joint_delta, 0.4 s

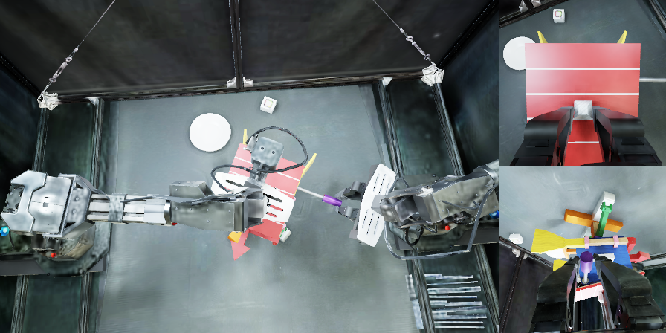R joints 18 -33 35 -22 69 -131, -3 -194 238, 23 40 -89, -90 44 -3, 16. L joints -7 21 -29 26 89 -72, 29 -25 257, 41 -20 -89, -42 -91 1, 20. Camera -160 -4 981, 32 -1 -95, -7 -100 -1

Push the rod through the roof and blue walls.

R475520486506483479484 L500500500499500501481
